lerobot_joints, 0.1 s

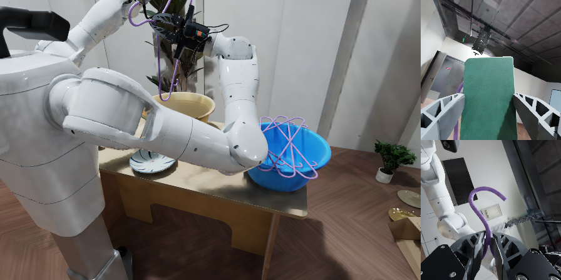R joints -44 -45 71 -98 60 -38 70, 346 -82 581, -27 91 32, 41 -19 89, 13. L joints -1 -74 -41 -54 -99 39 -46, 504 -85 727, -7 -93 36, -91 20 36, 58. Camera -286 -516 637, 79 33 -51, 38 -92 0
{"right_j1.pos": -44.5, "right_j2.pos": -44.6, "right_j3.pos": 71.2, "right_j4.pos": -98.0, "right_j5.pos": 60.2, "right_j6.pos": -38.4, "right_j7.pos": 69.8, "right_grip.pos": 17, "left_j1.pos": -0.9, "left_j2.pos": -73.8, "left_j3.pos": -41.3, "left_j4.pos": -54.2, "left_j5.pos": -99.1, "left_j6.pos": 39.0, "left_j7.pos": -46.2, "left_grip.pos": 73}

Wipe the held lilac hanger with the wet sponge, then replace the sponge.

{"right_j1.pos": -44.5, "right_j2.pos": -44.6, "right_j3.pos": 71.2, "right_j4.pos": -98.0, "right_j5.pos": 60.2, "right_j6.pos": -38.4, "right_j7.pos": 69.8, "right_grip.pos": 0, "left_j1.pos": 1.4, "left_j2.pos": -70.0, "left_j3.pos": -41.0, "left_j4.pos": -55.4, "left_j5.pos": -98.2, "left_j6.pos": 39.4, "left_j7.pos": -49.2, "left_grip.pos": 22}
